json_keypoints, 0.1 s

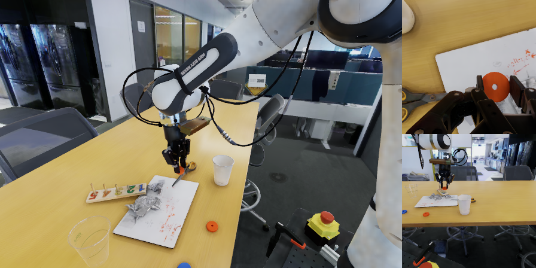R 556 52 134, -19 1 -98, -22 97 6, 37. Camera 115 451 547, 59 -68 -42, -74 -67 3
{"arm": {"points": [578.6, 50.2, 251.4, 562.2, 24.3, 132.0, 549.5, 79.6, 135.3]}}

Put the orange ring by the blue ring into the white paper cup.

{"arm": {"points": [547.8, 13.3, 255.0, 536.1, 2.6, 135.7, 529.7, 21.5, 136.2]}}
